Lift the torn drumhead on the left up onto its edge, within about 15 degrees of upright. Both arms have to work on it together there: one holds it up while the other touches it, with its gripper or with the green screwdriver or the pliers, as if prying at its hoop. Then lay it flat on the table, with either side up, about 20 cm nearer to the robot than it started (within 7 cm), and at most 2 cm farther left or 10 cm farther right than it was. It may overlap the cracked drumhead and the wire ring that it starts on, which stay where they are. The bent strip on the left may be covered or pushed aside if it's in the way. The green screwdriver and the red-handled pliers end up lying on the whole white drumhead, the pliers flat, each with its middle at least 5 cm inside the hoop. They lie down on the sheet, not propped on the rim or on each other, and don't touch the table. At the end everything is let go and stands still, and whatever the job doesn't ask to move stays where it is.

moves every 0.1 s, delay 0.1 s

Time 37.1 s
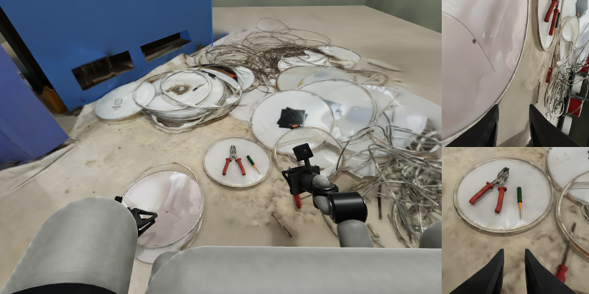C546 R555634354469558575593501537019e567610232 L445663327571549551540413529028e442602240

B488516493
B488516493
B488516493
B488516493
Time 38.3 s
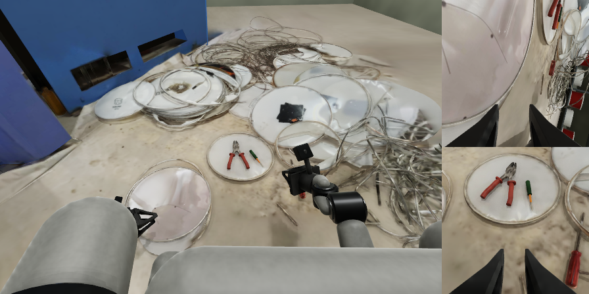C546 R555634354469558575593501537019e567610232 L445663327571549551540413529028e442602240

B488516493
B488516493
B488516493
B488516493
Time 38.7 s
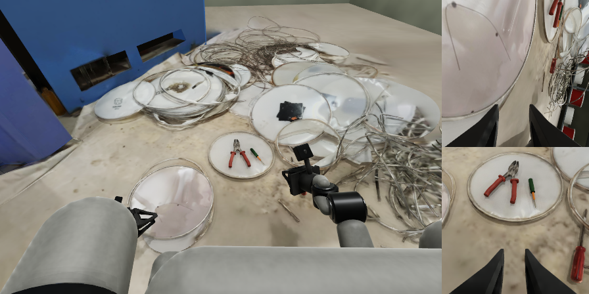C546 R555634354469558575593501537019e567610232 L445663327571549551540413529028e442602240

B488516493
B491517493
B493517493
B496518493
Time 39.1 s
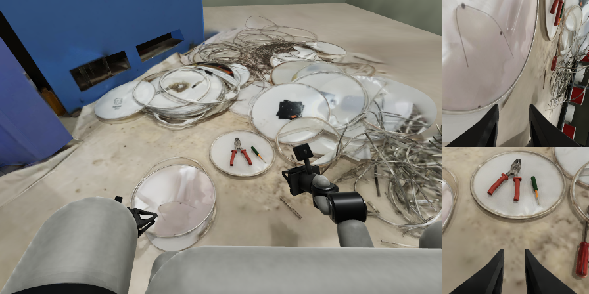C546 R555634354469558575593501537019e567610232 L445663327571549551540413529028e442602240

B497519493
B498519492
B499519492
B499519492
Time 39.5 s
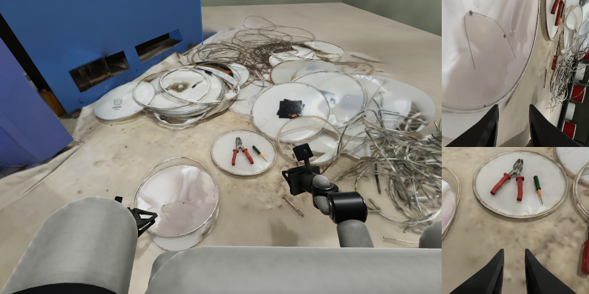C546 R555634354469558575593501537019e567610232 L445663327571549551540413529028e442602240

B500519492
B500519493
B501520493
B501520493
